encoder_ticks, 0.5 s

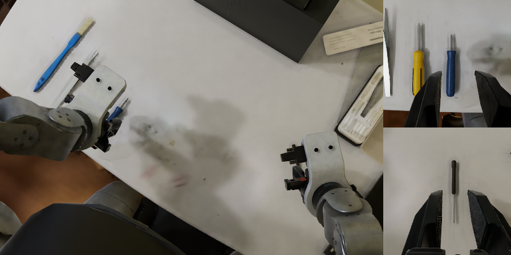R joints -33 -42 51 13 44 36 6, 273 -121 47, 36 33 -87, 65 -76 -1, 23. L joints -18 68 -60 -17 -88 16 37, 189 185 60, 40 -5 -92, -9 -100 1, 32. Camera 111 -10 845, 16 9 -98, 50 -86 0
1667,1574,2623,2194,2553,2462,2116,23,1846,2827,1365,1856,1050,2227,2469,32

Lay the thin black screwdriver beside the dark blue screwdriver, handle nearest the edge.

1667,1575,2624,2198,2550,2457,2116,23,1811,2789,1365,1904,1074,2235,2450,32
